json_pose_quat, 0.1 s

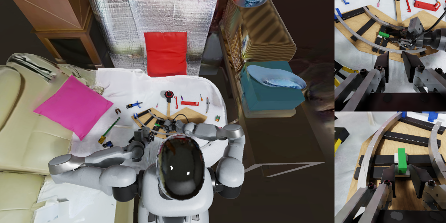R 499 94 63, 33 80 -50, 92 -40 -2, 25. L 361 135 255, 62 -25 -74, -11 -97 23, 24. Camera -80 34 1396, 47 -1 -88, -2 -100 -1
{"right": {"position": [0.499, 0.094, 0.063], "rotation": [0.284, -0.726, -0.471, -0.413], "gripper": 0.025}, "left": {"position": [0.361, 0.135, 0.255], "rotation": [0.127, 0.933, -0.014, 0.336], "gripper": 0.024}}

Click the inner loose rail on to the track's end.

{"right": {"position": [0.499, 0.092, 0.064], "rotation": [0.284, -0.725, -0.471, -0.414], "gripper": 0.026}}
